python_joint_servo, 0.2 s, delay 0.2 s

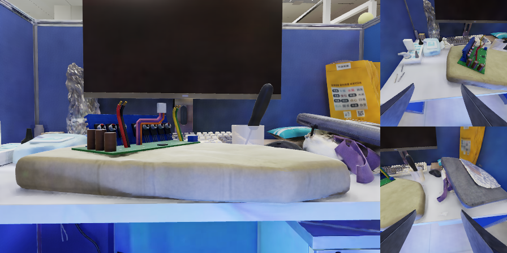R joints -1 24 7 -1 2 3, 265 -308 132, 94 -4 -35, -5 -100 -4, 88. L joints -6 19 10 -8 -4 0, 254 284 137, 94 -5 -33, -5 -100 2, 88. Camera -29 -13 110, 100 0 -4, 0 -100 0
right.servo_j([-0.024, 0.419, 0.129, -0.018, 0.026, 0.058])
right.gripper.move(0.088)
left.servo_j([-0.112, 0.330, 0.169, -0.134, -0.077, -0.007])
left.gripper.move(0.088)

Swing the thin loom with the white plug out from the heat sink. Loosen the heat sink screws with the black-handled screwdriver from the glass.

right.servo_j([0.137, 1.138, 0.777, -0.221, 0.035, 0.075])
left.servo_j([-0.231, 1.031, 0.727, -0.193, 0.062, -0.035])
left.gripper.move(0.064)
